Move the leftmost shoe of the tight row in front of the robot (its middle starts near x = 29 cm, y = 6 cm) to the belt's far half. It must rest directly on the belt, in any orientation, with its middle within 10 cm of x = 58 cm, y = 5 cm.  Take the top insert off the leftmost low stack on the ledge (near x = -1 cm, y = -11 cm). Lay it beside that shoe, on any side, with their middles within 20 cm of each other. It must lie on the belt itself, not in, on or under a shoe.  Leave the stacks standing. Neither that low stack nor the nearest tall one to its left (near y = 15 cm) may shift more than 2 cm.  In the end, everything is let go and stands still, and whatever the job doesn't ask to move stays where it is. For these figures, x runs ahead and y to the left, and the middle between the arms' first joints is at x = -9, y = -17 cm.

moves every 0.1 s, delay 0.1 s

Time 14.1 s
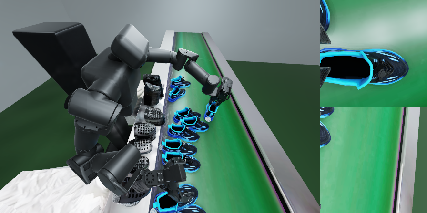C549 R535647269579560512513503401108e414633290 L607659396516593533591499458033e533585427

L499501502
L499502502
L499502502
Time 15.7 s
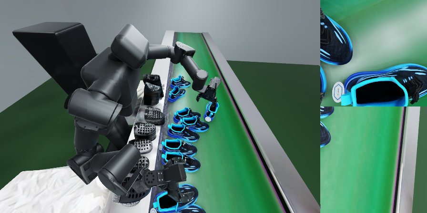C549 R535647269579560512513503401108e414633290 L584657392513596524580504440095e529580445

L464498495498509504500
L464498494497509504500e494489516
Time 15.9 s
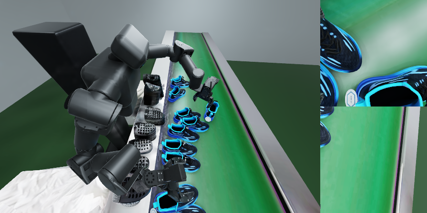C549 R535647269579560512513503401108e414633290 L576656391512597522576506435095e528579449

L463498494497509505500e495487515
L465496496498509504500
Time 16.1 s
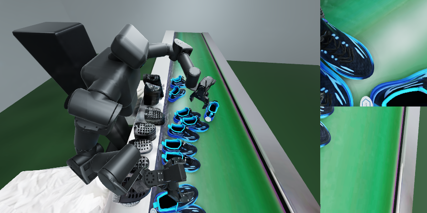C549 R535647269579560512513503401108e414633290 L569656390509598519571507430095e527577452

L465498494498509504500
L463499494497510504500
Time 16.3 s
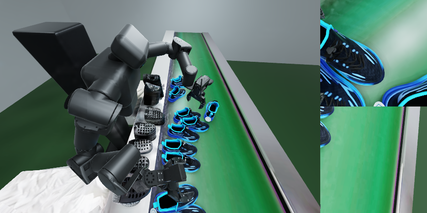C549 R535647269579560512513503401108e414633290 L562656389508598517567507426095e526576454

L463499495497510504500
L463499494497509504500
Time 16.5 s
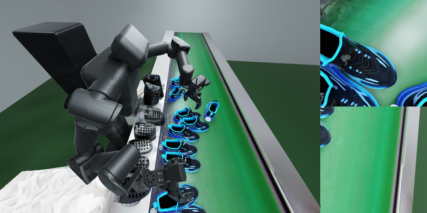C549 R535647269579560512513503401108e414633290 L555655388507599514561507421095e524576457

L462500493497509505500e496495508
L463500494497509505500e496495507
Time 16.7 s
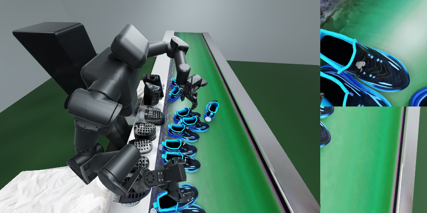C549 R535647269579560512513503401108e414633290 L547655386504599512556508417095e523576459

L465498495498509504500
L463499494497510504500
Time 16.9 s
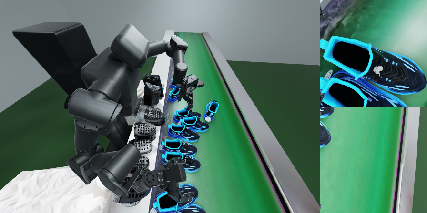C549 R535647269579560512513503401108e414633290 L540655385502599510550508414095e522575460

L463500494497510504500
L462501495498509505500
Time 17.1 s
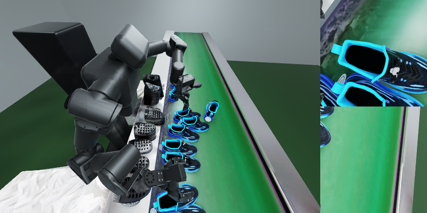C549 R535647269579560512513503401108e414633290 L533654384500600508544507410095e522575461

L461500494498509505500
L462500494497509505500
